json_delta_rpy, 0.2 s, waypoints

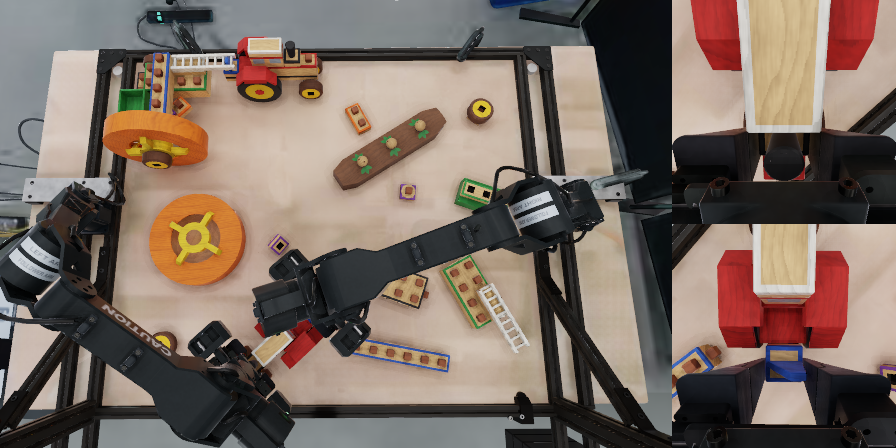R -181 21 85, -17 19 -97, 73 68 1, 31. L -282 130 76, 0 0 -100, -74 -67 0, 31. Camera -172 -22 805, 20 0 -98, -1 -100 0

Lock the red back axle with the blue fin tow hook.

{"right": {"position": {"x": -0.1, "y": 0.0, "z": -3.6}, "rotation": {"roll": -0.1, "pitch": 0.0, "yaw": 0.2}, "grip": 0.00}, "left": {"position": {"x": -1.1, "y": 2.7, "z": -1.8}, "rotation": {"roll": 0.4, "pitch": -0.4, "yaw": -0.3}, "grip": 0.00}}
